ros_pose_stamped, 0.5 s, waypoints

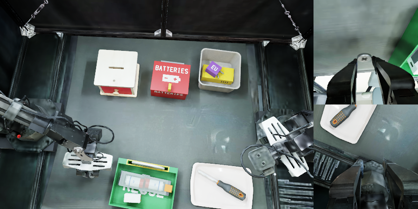R -88 -302 224, -7 12 -99, 88 47 0, 31. L -172 226 58, -36 3 -93, -2 -100 -2, 22. Camera -182 12 923, 30 0 -95, 4 -100 1
right_pose: {position: {x: -0.0880, y: -0.3021, z: 0.2244}, orientation: {x: -0.515, y: -0.854, z: -0.033, w: 0.059}}
right_gripper: {position: 0.0306}
left_pose: {position: {x: -0.1724, y: 0.2265, z: 0.0583}, orientation: {x: -0.983, y: 0.008, z: 0.183, w: 0.012}}
left_gripper: {position: 0.0225}

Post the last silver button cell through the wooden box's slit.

right_gripper: {position: 0.0322}
left_pose: {position: {x: 0.0277, y: 0.1935, z: 0.1161}, orientation: {x: -0.998, y: 0.008, z: -0.070, w: 0.000}}
left_gripper: {position: 0.0118}
